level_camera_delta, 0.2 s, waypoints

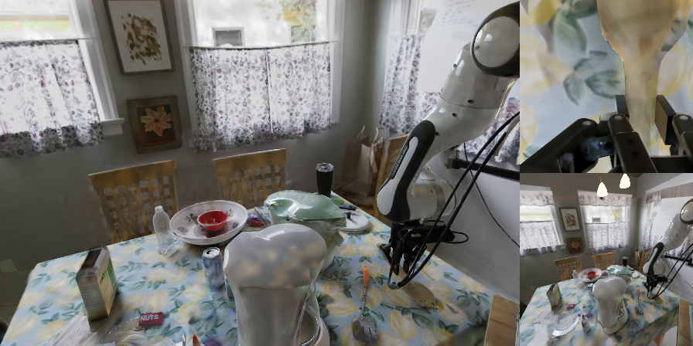R 391 628 722, 0 100 -8, -100 -1 -10, 26. Camera 701, -2 37 93, 100 6 0

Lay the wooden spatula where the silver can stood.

R559495562498499499474
